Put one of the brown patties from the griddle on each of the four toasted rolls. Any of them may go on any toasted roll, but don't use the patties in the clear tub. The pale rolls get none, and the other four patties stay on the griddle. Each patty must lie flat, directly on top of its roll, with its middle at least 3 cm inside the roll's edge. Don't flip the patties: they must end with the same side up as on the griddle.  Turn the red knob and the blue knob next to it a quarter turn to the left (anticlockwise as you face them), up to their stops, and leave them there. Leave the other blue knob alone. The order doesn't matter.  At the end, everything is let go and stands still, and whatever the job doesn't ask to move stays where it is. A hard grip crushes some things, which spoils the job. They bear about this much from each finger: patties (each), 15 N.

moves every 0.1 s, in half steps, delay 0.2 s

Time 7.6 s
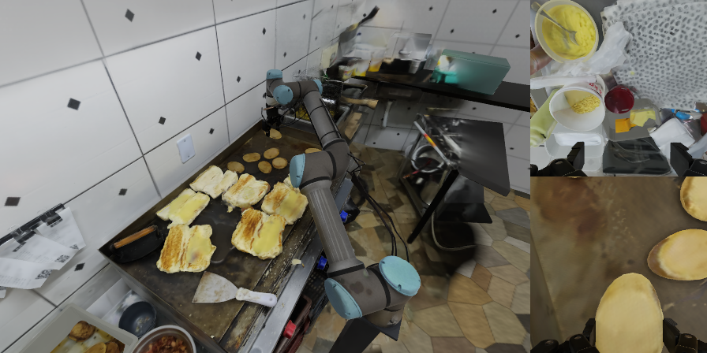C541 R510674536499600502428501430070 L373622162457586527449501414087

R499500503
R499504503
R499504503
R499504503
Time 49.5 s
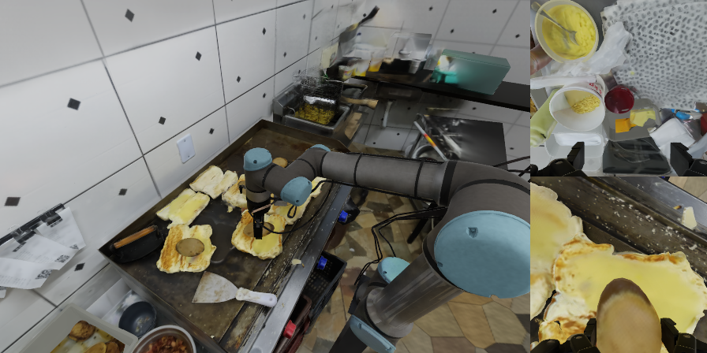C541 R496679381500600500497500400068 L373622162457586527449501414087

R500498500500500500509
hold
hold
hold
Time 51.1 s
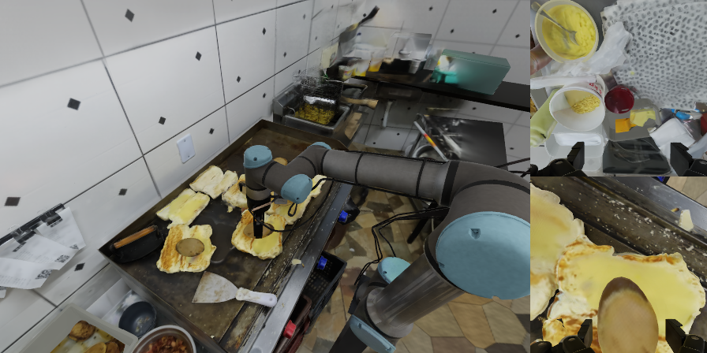C541 R496676381500600499496499400077 L373622162457586527449501414087

R636478489464540507500
R671494485452550507500
R695504481446558509500
R710510479442562509500
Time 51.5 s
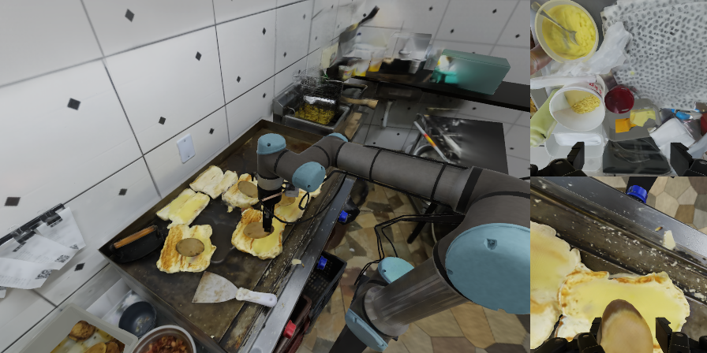C541 R506670381497599490486490401059 L373622162457586527449501414087

R703530471445558511500
R691548465452552510500
R664578459463540509500
R640600455473530506500
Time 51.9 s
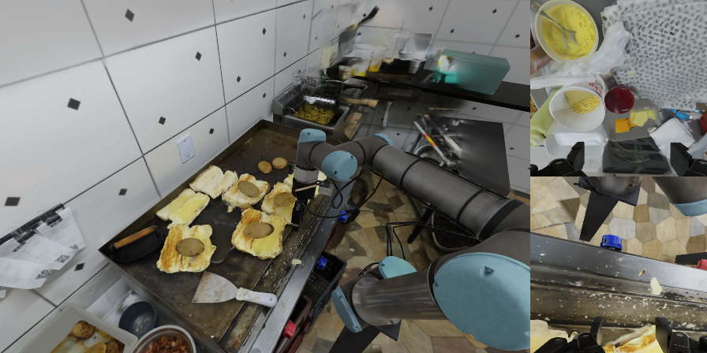C541 R531672379489595470464468412059 L373622162457586527449501414087

R610612453482520505500
R589616454489512502500
R564598463494506502500
R545578471
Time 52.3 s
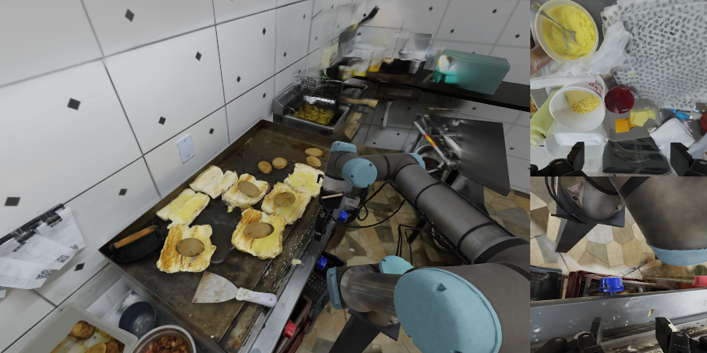C541 R550684374481589459453455424059 L373622162457586527449501414087

R529552482
R516532487
R508518495
R505508497
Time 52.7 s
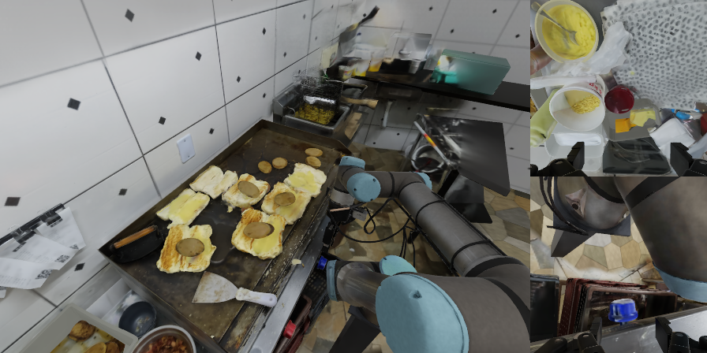C541 R556692371481589459452454425059 L373622162457586527449501414087

R502504499
hold
hold
hold
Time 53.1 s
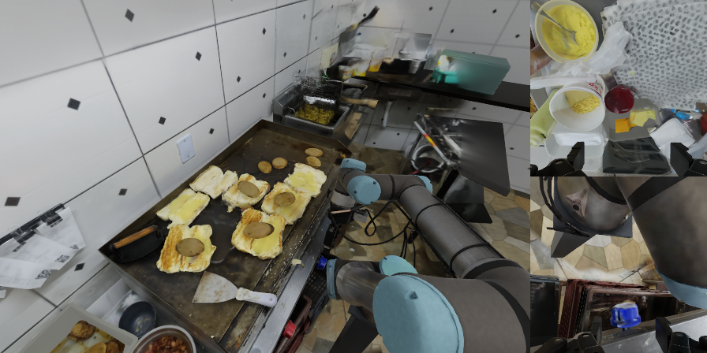C541 R556693370480589459452454425059 L373622162457586527449501414087

hold
R500510493500500500492
R500522486500500500492
R499542472500500500492
R498560463
R491570460
R487576461
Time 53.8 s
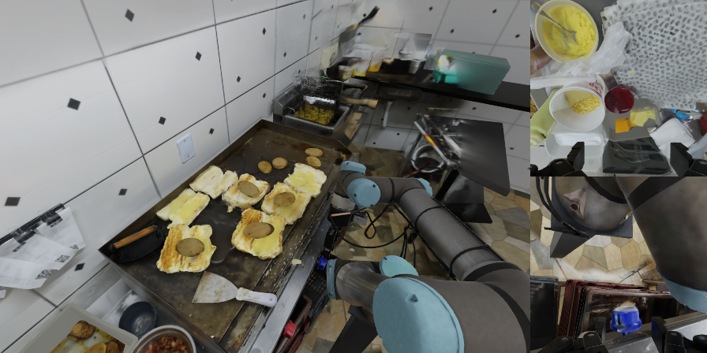C541 R556696369481589458452454425051 L373622162457586527449501414087

R486568466
R486558471
R490540480
R492524488
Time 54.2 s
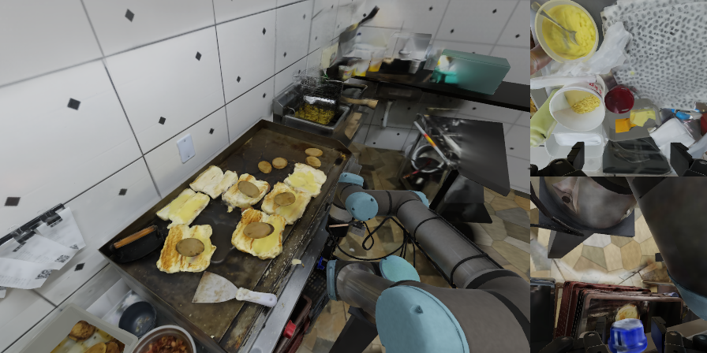C541 R555705364481589458452454425051 L373622162457586527449501414087

R496514493
R498506497
hold
hold
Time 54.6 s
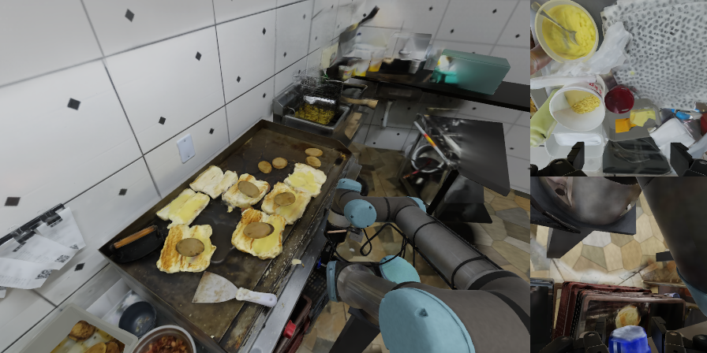C541 R554709362481589459452455425051 L373622162457586527449501414087

hold
hold
R498500501500500500490
R498500501500500500490
R500500500500500500490
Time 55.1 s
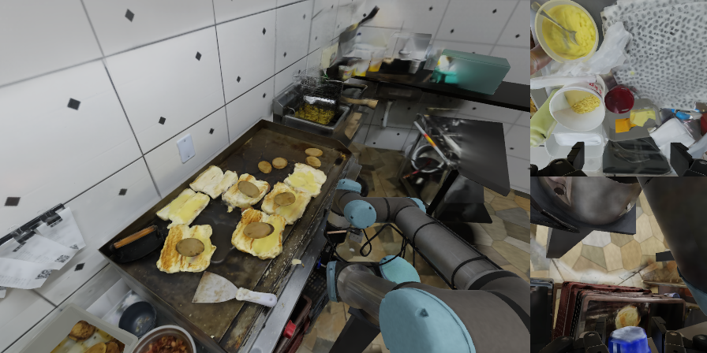C541 R554709362481589458452454425051 L373622162457586527449501414087

hold
hold
hold
hold
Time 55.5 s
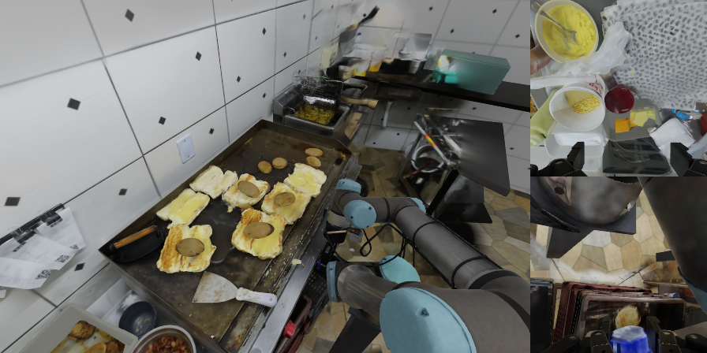C541 R554709362481589459452455425041 L373622162457586527449501414087

hold
R500498500503500498500
R499498498508500497500
R500498500519502493500
R499500503530502490500
R499500503539504487500
R500500504543504486500
R500500504547504484500
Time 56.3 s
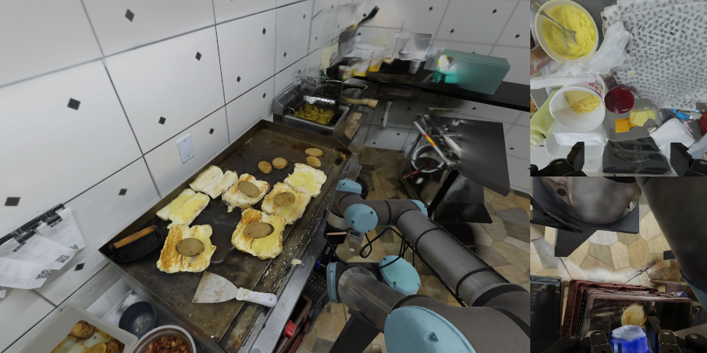C541 R554708362483592465451461422041 L373622162457586527449501414087

R500500504547504484500
R502498506547502484500
R502498506547502484500
R502498506550500485500
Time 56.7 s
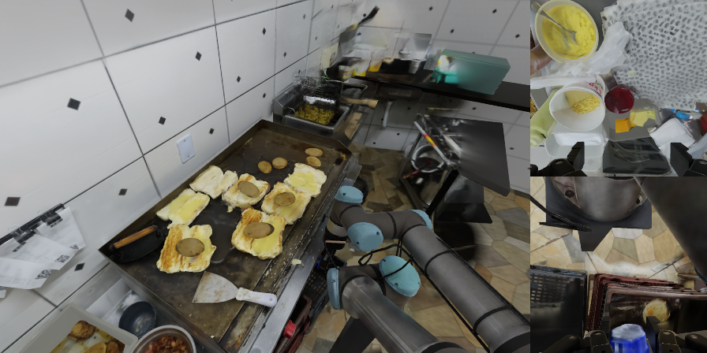C541 R554708363489598483447480417041 L373622162457586527449501414087

R502496506550500485500
R499496506550500485500
R499496506550500485500
R499494506550498485500
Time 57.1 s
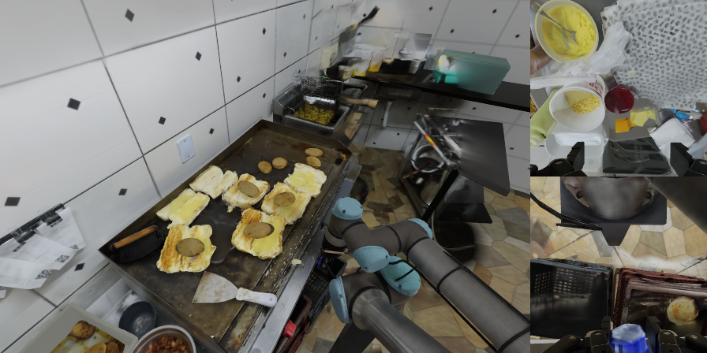C541 R555708364496600503447500415041 L373622162457586527449501414087

R499494506550498485500
R498494504550496485500
R498496504551496486500
R497496502551496486500
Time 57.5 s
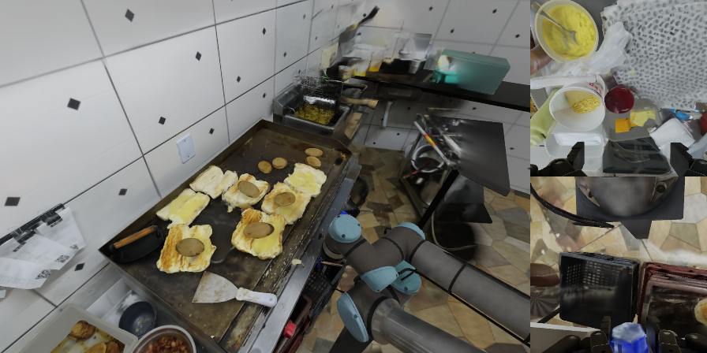C541 R555708364504597526448524418041 L373622162457586527449501414087

R497496502551494486500
R497494502548494486500
R496494500548494486500
R496494500547492484500
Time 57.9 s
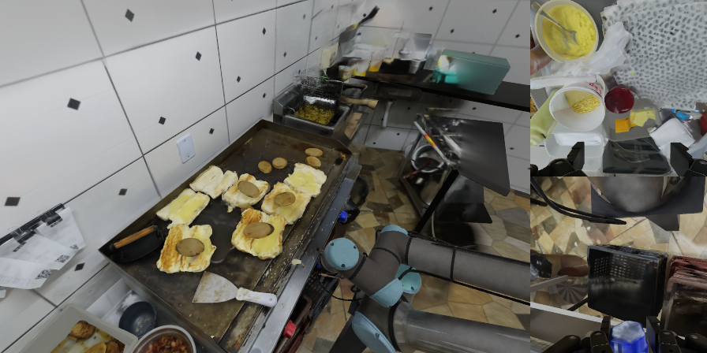C541 R555707365509590543451541423041 L373622162457586527449501414087

R496494500549492483500
R496494500549492483500
R496494500549490483500
R494494499549490483500
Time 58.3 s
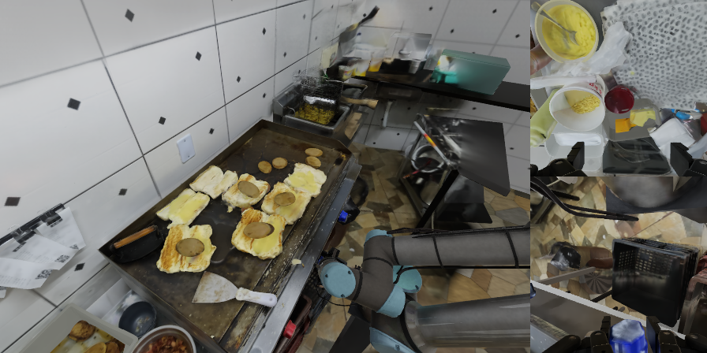C541 R555707365513579560457559432041 L373622162457586527449501414087

R493494500549490483500
R492494498542490485500
R493496497535492487500
R494496499523494492500
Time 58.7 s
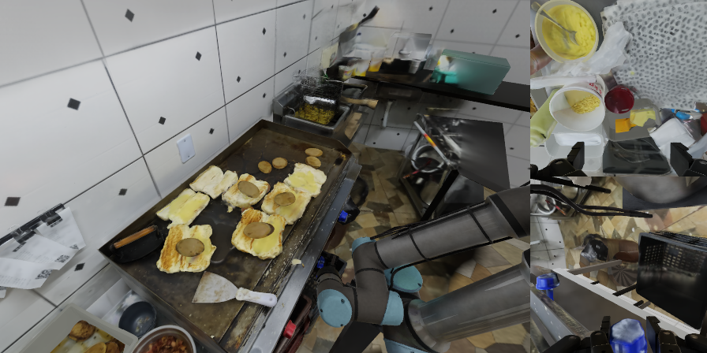C541 R555706365517562576466576445041 L373622162457586527449501414087

R494498499514496496500
R494498499508498497500
R496498500
R500500500500500500500
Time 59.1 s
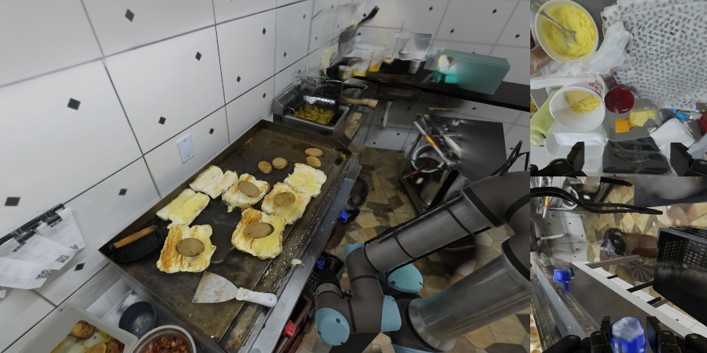C541 R555706365518555582470582452041 L373622162457586527449501414087

hold
R503500501
hold
hold
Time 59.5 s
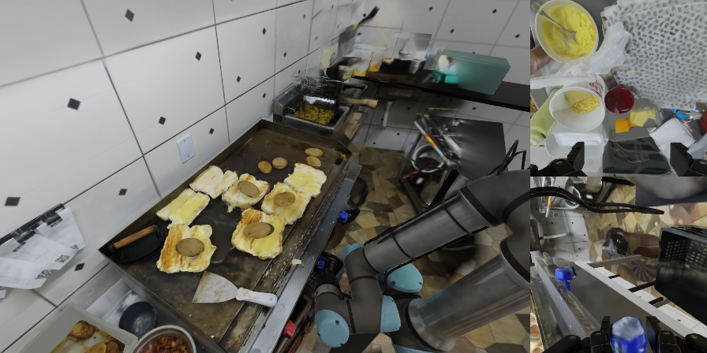C541 R555706365518554582470583452041 L373622162457586527449501414087

hold
hold
hold
hold
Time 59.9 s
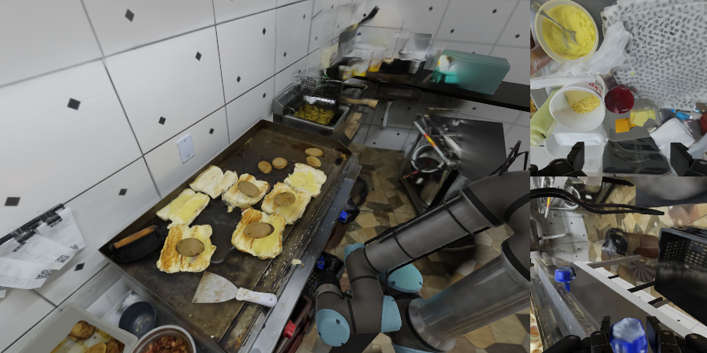C541 R555706365518554582470582452041 L373622162457586527449501414087

R498500501502500499519
R498500501502500499519
R498500501502500499519
R497498499500500500519
R497498499500500500505
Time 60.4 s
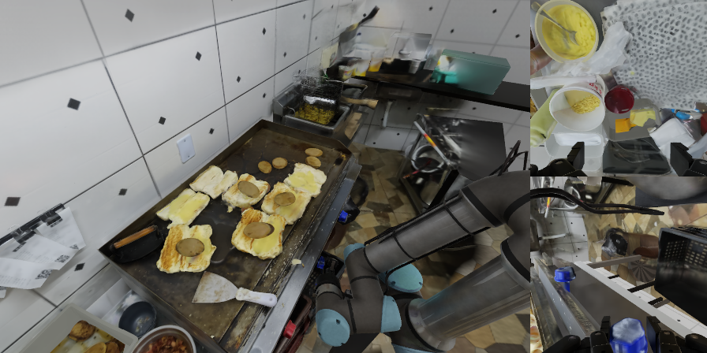C541 R555706365518554582470583452048 L373622162457586527449501414087

hold
hold
hold
hold
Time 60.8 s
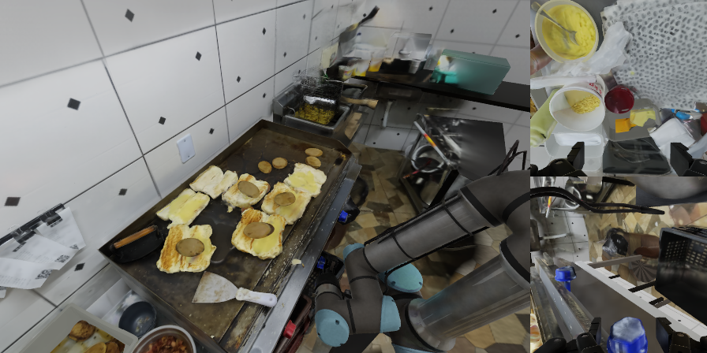C541 R555706365518554582470583453060 L373622162457586527449501414087

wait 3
R499494491
R498488482
R491476460498500501500
R485464440
R472458423484500513500
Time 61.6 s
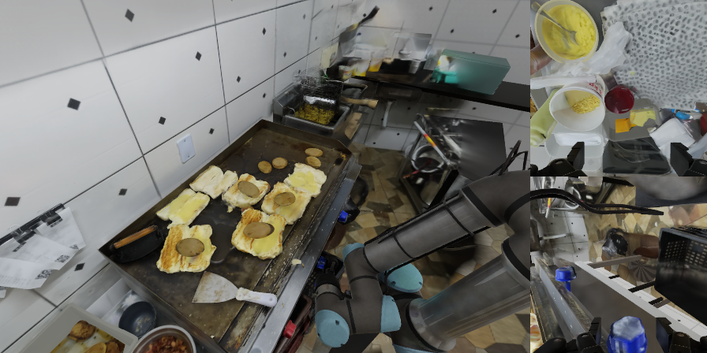C541 R555705364518554582470583452060 L373622162457586527449501414087

R460456409471500521500
R442458395449498535500
R427458383433498548500
R416458373421498555500
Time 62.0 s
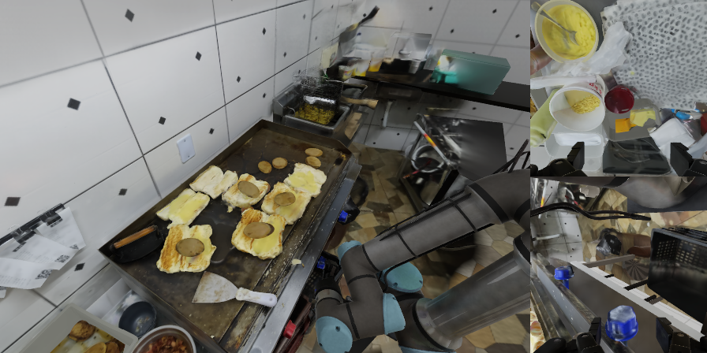C541 R552701356516559579467579448060 L373622162457586527449501414087

R407456367413498561500
R402458366411498565500
R399460363409496566500
R403470368412496564500
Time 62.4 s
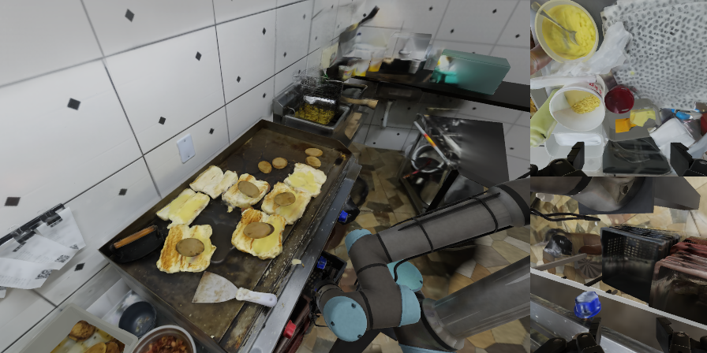C541 R543697341501582557453550428060 L373622162457586527449501414087

R408478372416496561500
R421490389428498554500
R433498403438498547500
R448500427453498535500
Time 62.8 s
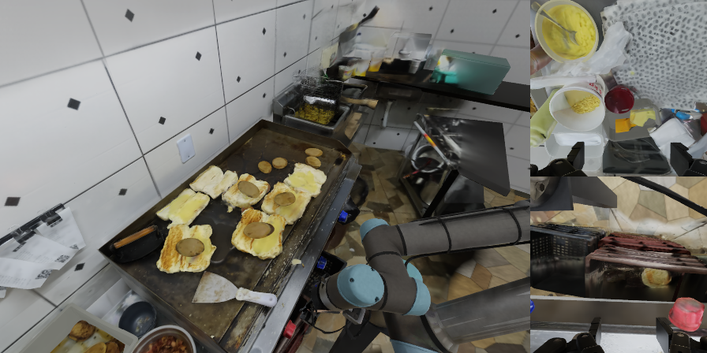C541 R531694325476594523446507416060 L373622162457586527449501414087

R463502446467498526500
R477502465479500516500
R487502480488500510500
R493502490493500504500
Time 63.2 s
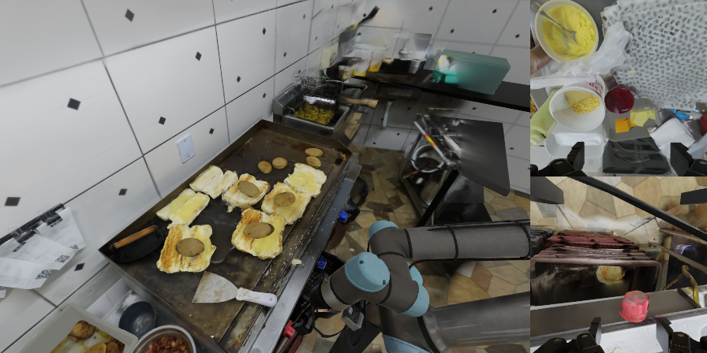C541 R524693315461592502447479417060 L373622162457586527449501414087

R498502497
hold
hold
hold
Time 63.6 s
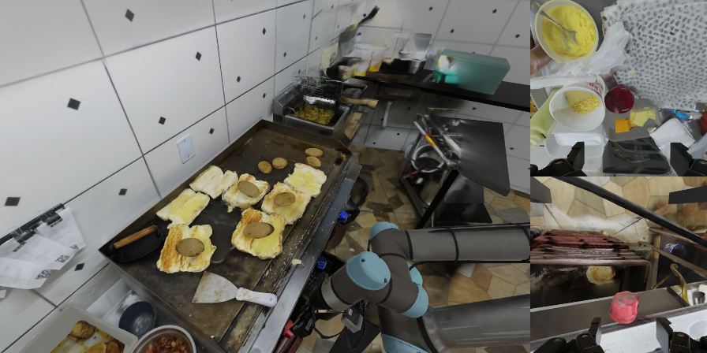C541 R523693313458591498448475418060 L373622162457586527449501414087

hold
hold
R499514498500500500491
R495526496500500500491
R490548492500500500491
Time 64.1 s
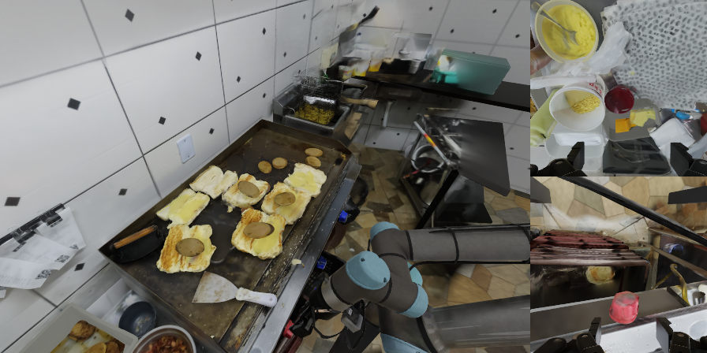C541 R523694313458591498448474418060 L373622162457586527449501414087

R487568487
R486580483
R487586480
R488578482
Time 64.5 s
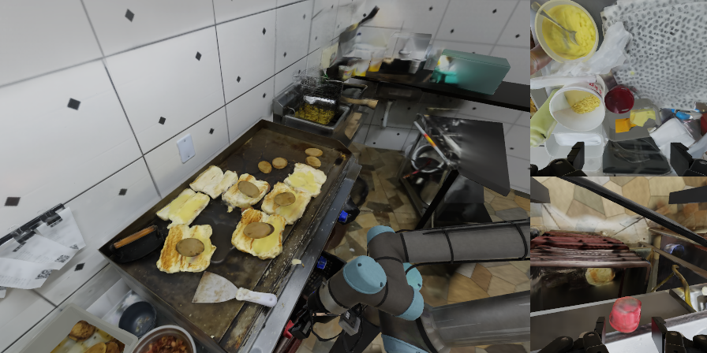C541 R522700312458591498448474418051 L373622162457586527449501414087

R492566484
R495546489
R497528492
R498514497
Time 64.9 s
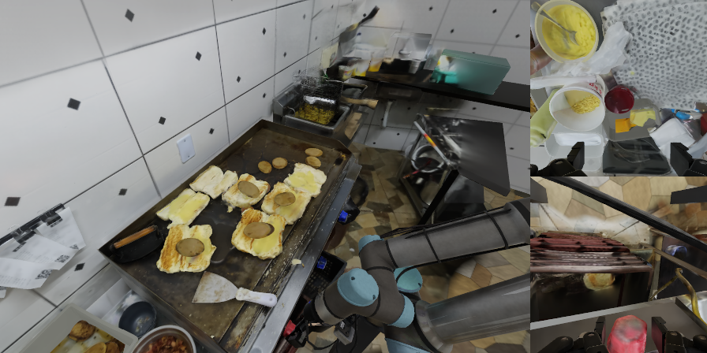C541 R520708310458591498448474418051 L373622162457586527449501414087

R499506498
hold
hold
hold
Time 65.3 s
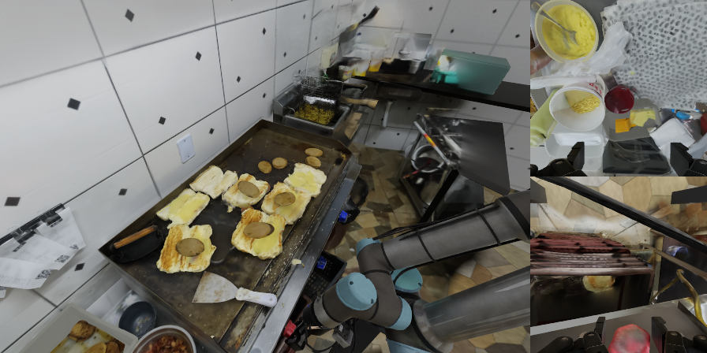C541 R520711310458591498448474418051 L373622162457586527449501414087

hold
R499498498
hold
R499498498500500500490
R497498499500500500490
R497498499500500500490
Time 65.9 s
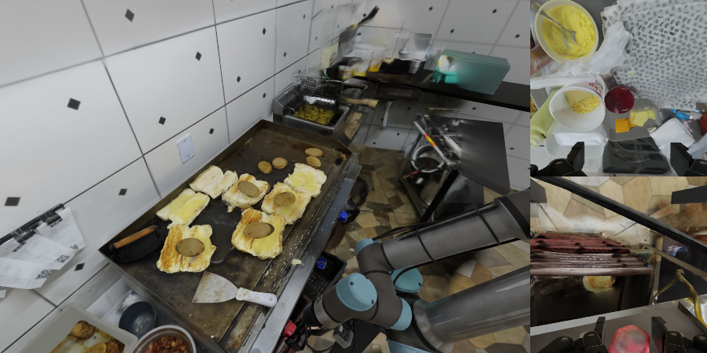C541 R520711309458591498448474418051 L373622162457586527449501414087

hold
hold
hold
hold
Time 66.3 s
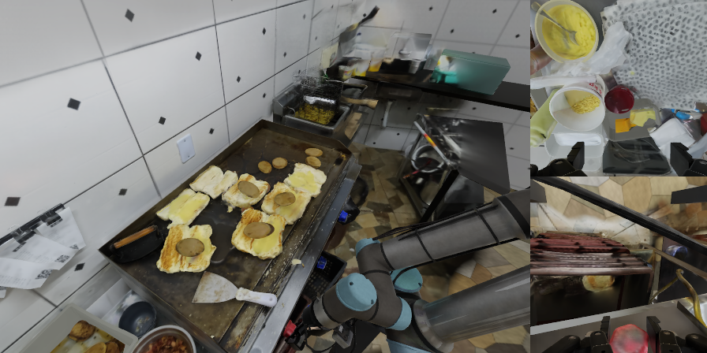C541 R520711309458591498448475418042 L373622162457586527449501414087

hold
R500500500503500498500
R500500500507500496500
R500500500517500489500
R501500502525500484500
R502500503535500480500
R502498503538500478500
R500498504541500476500
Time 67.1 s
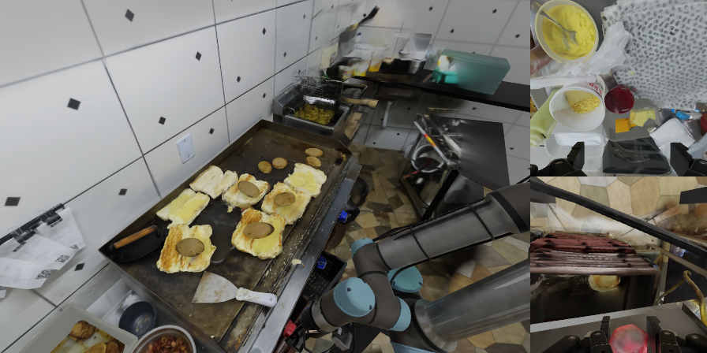C541 R520711310462592504447482417042 L373622162457586527449501414087

R500496504543500475500
R500496504543500475500
R500494504543500475500
R499494503543500475500
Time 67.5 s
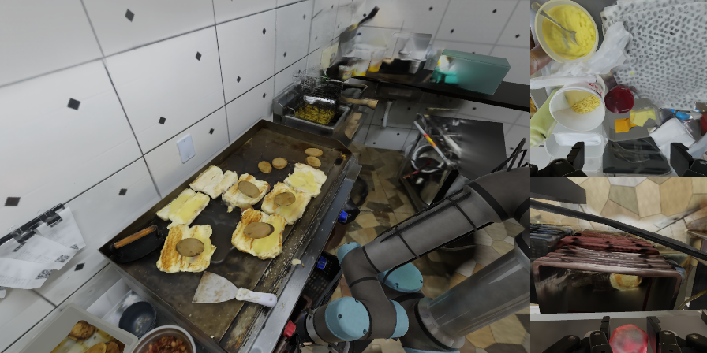C541 R521711311474594522446504416042 L373622162457586527449501414087

R499492503542500473500
R499492503542500473500
R498492501542500473500
R498492501541498476500
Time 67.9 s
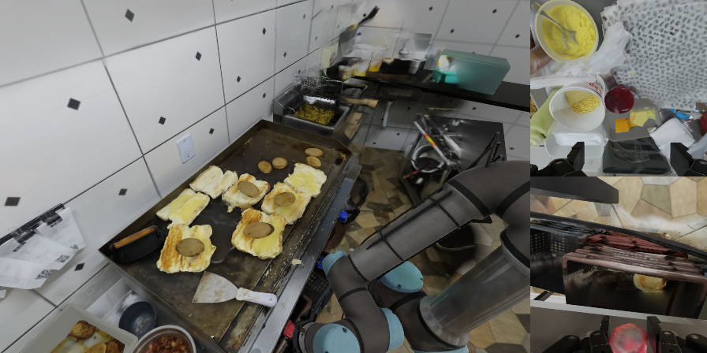C541 R521711311485591539448526419042 L373622162457586527449501414087

R498492501541498476500
R498492501541498476500
R498492501541500476500
R498492501542500473500
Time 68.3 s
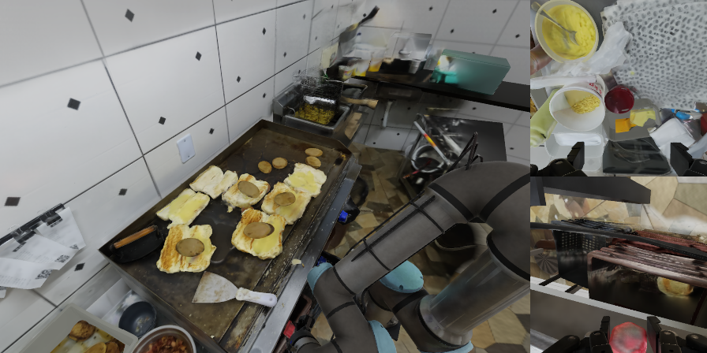C541 R522710312494584555452546425042 L373622162457586527449501414087

R498492501542500473500
R497492499542500473500
R497492499543500475500
R497492499543500475500
